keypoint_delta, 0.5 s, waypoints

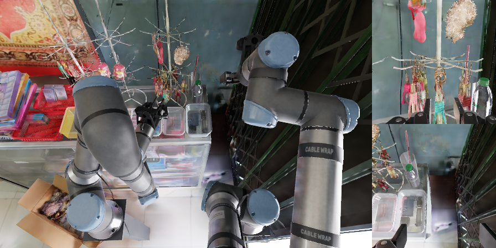R 188 556 502, -1 87 50, 100 0 3, 88. L -118 768 584, 25 14 96, 97 0 -25, 32. Camera 985, 0 86 51, 100 0 0

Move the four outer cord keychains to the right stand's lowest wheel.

done
